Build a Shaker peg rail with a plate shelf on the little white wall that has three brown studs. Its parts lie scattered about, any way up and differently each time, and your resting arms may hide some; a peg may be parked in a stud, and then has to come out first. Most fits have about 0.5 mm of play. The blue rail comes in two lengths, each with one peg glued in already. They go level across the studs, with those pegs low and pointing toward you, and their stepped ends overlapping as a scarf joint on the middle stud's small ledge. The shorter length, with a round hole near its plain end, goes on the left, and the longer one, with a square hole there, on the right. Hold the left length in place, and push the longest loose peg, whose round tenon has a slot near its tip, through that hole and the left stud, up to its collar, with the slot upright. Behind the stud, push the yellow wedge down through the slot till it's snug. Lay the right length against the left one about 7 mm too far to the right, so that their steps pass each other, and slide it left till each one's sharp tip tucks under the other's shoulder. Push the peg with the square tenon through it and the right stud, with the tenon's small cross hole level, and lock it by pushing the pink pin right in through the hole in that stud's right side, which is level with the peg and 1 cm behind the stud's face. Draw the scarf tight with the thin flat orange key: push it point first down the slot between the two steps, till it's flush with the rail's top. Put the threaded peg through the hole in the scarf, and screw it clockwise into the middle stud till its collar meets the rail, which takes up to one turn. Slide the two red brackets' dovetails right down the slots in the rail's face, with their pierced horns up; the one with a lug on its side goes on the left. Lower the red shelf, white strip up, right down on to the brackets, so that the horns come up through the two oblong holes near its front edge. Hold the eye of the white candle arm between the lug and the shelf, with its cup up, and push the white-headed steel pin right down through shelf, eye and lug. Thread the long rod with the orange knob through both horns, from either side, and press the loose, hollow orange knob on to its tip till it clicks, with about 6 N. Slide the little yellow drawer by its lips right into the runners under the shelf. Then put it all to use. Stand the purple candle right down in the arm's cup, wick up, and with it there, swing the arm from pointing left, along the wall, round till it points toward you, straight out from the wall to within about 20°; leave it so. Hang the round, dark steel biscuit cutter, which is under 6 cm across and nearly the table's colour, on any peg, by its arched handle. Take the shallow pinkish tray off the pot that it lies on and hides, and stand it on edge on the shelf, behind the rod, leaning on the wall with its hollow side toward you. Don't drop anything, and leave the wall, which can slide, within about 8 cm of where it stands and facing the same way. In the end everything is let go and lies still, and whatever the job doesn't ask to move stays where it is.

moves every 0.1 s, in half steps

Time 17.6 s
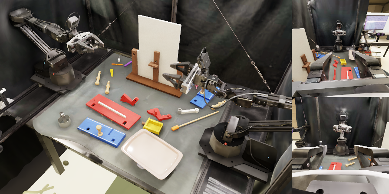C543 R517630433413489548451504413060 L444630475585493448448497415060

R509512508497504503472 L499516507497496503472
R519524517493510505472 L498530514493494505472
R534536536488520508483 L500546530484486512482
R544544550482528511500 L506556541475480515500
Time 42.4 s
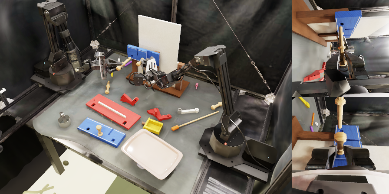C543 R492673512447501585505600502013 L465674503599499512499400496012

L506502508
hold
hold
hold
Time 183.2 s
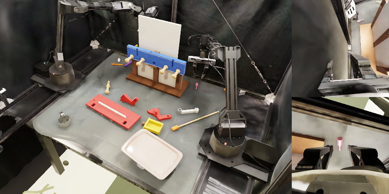C543 R574704510492593465403500523032 L517659560573567487459528414033

R498492496 L585546469504524490500
R497484497 L584546455504524490500
R497482497 L582544445504526487500
R497480497 L577542438504526487500
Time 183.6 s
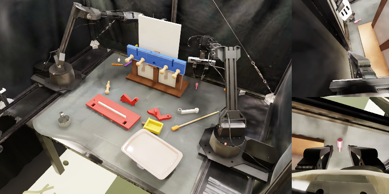C543 R574705509492593465403500523032 L531674552572566477446532422033

R497480497 L574540432502526486500
R497478500 L564536432501524487500
R500500500500500500500 L500500500500500500500
R500500500 L500500500500500500500
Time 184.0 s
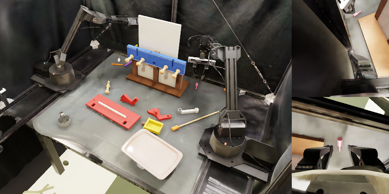C543 R574704509492593465403500523032 L533684555569568476443532425034

L504480496
L501474499
L500462503501500493500
L502462504501500493500
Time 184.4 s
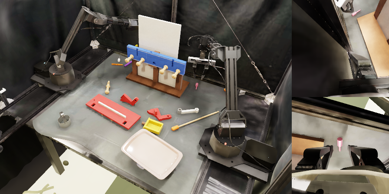C543 R574704509492593465403500523032 L533686554568569475441531425034

L502462504501500493500
R500506497 L502460504501500493500
R498510496 L500460506501500493500
R498514496 L500464503501500493500
R497514494503500500500 L502466504503500494500
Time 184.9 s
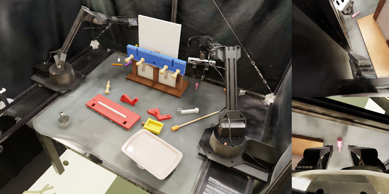C543 R574706508492593465403500524032 L534684553569568474441532425034

R497516494 L499476504
R497514494 L499488504
R497504497 L499492504
R496502499
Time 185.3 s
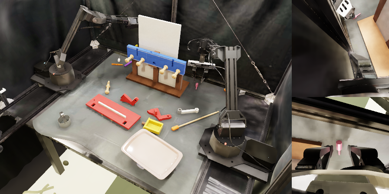C543 R574709507492593465403500524032 L534682554570567475442533426034

R496504499
R496502499
R494504497
R494506497
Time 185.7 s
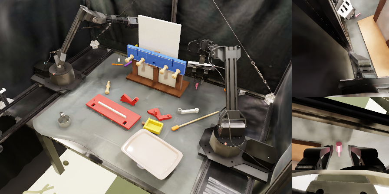C543 R574711507492593465403500524032 L534682554570567475442533426034

R494504497
R494502497
R494500500
R494502500
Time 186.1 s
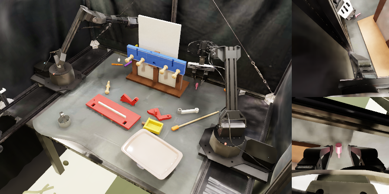C543 R574712507491593465403500525032 L534682554570567475442533426034

R494502500
R494504497
R494506497
R493506499
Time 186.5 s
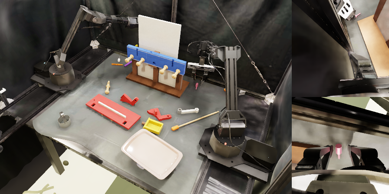C543 R574713507491594466403500525032 L534682554570567475442533426034

R494506497
R494508497
R494508497
R494510497
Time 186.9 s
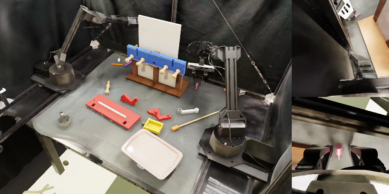C543 R574713507491594466403500525032 L534682554570567475442533426034

R494510497
R494510497
R494508495
R494508495
R494508495
R500500500500500500500
R500500500
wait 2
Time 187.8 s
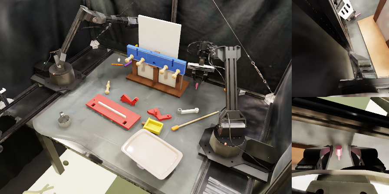C543 R574713507491594467403500525032 L534682554570567475442533426034

R500500500500500500467
R500502500500500500467
R499502499500500500481
R500502500500500500486
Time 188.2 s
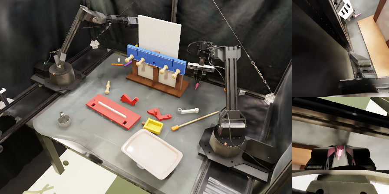C543 R574713507491594467403500525014 L534682554570567475442533426034

R500502500500500500486
R500502500500500500486
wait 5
R500484500 L493500499
R500470497 L487496499
R501452496497502500490 L482494500
R500436497497506500490 L477492501
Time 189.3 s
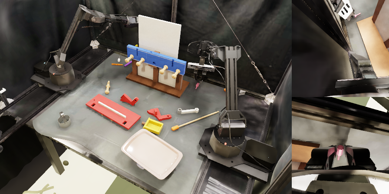C543 R574711505491593464403500525014 L532680553570567475442533425034

R499430486494524497490 L475490501
R501432472489540498490 L473490503
R500430452477558496490 L473490503
R500430438467570495490 L472490501
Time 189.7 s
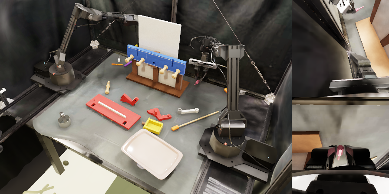C543 R572702499483589458413507549014 L529677554571566475443533425034

R495432434457576494490 L472492501
R489434434452576494490 L473492497
R485438438447576493490 L474492493
R484440443444574493490 L474494490
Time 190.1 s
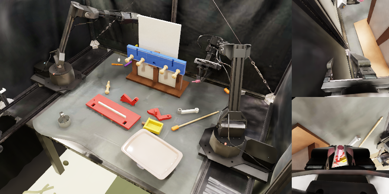C543 R569692488464575445446531578014 L525673553571566475443533425034

R487440448440574492490 L475496489
R489438455437572489490 L475498486
R493434466433570488490 L477496484
R493434475433568488490 L478496486
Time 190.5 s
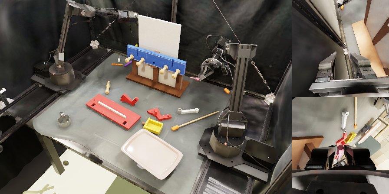C543 R566683481443556440486565574014 L521670551571566476443533425034

R491440486436560488490 L477496487
R488446495440552489490 L477498487
R483460504447538493490 L475498486
R481468510454530494490 L477498487
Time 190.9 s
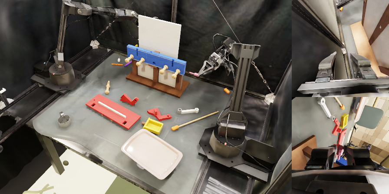C543 R563675481429541443512587548014 L518667550571566476443534425034

R477482514469518496490 L472494499
R474492517480510498490 L468490509501498501500
R471498517489502501490 L454474524504494498500
R470500516493500502490 L441462538507490495500
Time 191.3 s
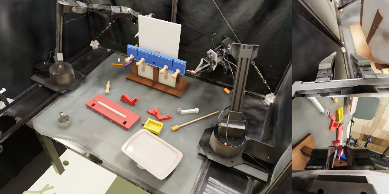C543 R559674484426536443516591537014 L512661551573565478445536425034

R479500508 L430444539507486493500
R489500506 L423436535505482491500
R497500503 L427438509498482493500
L436448488491480495500
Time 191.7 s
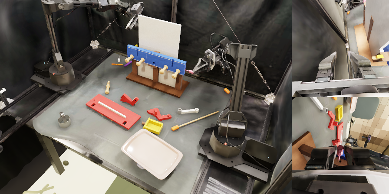C543 R557674484425535443515592537014 L500647555579560487456541420034

L444470476486482501500
L448486472483484504500
L465496479488492505500
L481498485490498505500
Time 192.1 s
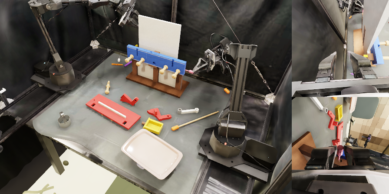C543 R557674485425535443515592536014 L491639551581557490464536414034

L520500483492504500500
L554502479491508498500
L577508475490510496500
L583518470489512498500
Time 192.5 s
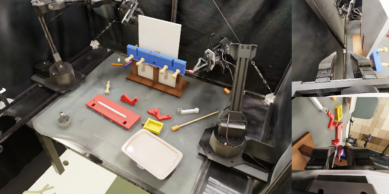C543 R557674484426535443515592536014 L498635547583554485462534414034

L570526477490510499500
L556532483492508500500
L535530491494504503500
L521528495
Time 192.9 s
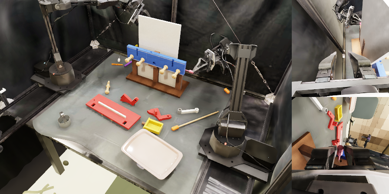C543 R557674484426535443515592536014 L505636545583552480460531414034

L513524498
L511526499
L511526497
L511526499
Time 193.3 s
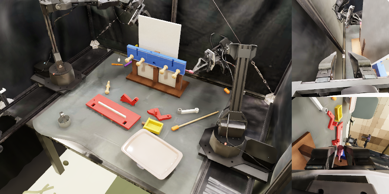C543 R557674484426534443515592536014 L506637545583552480460531414034

L508520497
L506512500
L501506501
hold
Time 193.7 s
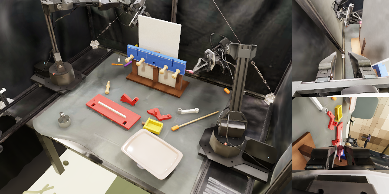C543 R557674484426534443515592536014 L507639545582553479459530414034

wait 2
R499498501
R496498502
R496496502
R496496502501498499490
R497496503
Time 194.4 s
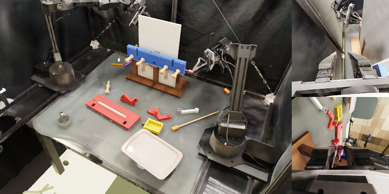C543 R557674485426535443515592536014 L507639545582553479459530414034

R496494502
R496496502
hold
R497498503
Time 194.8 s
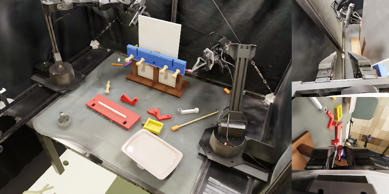C543 R556673485426535442515592536014 L507639545582553479459530414034

R497498503
R494498503
R494500503
R496500504
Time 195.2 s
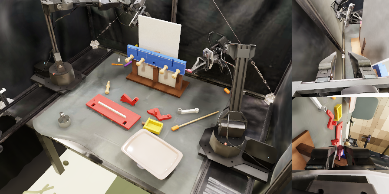C543 R555673485426535442515592536014 L507639545582553479459530414034

R496500504
R494500503
R493500505501500501490
R492500503
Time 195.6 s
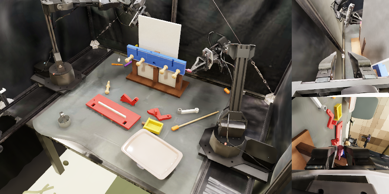C543 R555673486426535442515592536014 L507639545582553479459530414034

R490500505
R486500506
R485500508
R482502508
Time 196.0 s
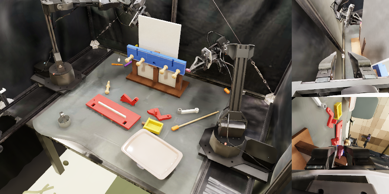C543 R554673486426535442515592536014 L507639545582553479459530414034

R482500508
R478500510
R474500511
R474498511
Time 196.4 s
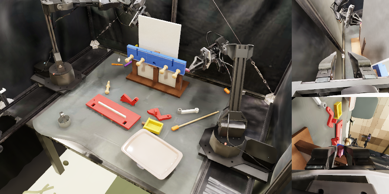C543 R552673488426535442515592536014 L507639545582553479459530414034

R475498510
R482498505
R482498505
R481498507
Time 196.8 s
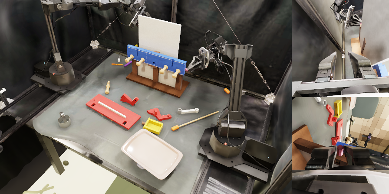C543 R551673488426535442515592536014 L507639545582553479459530414034

R479496505
R482498505
R483498504
R483496504
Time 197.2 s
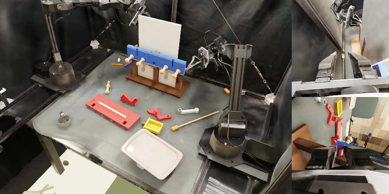C543 R550674489426535442515592535014 L507639545582553479459530414034

R483496504
R485496502
R485496502
R485496502
R485496502
R490498502
R494498500
R497498497501502501490
R500498497
R504500496
R508500494
R505500494
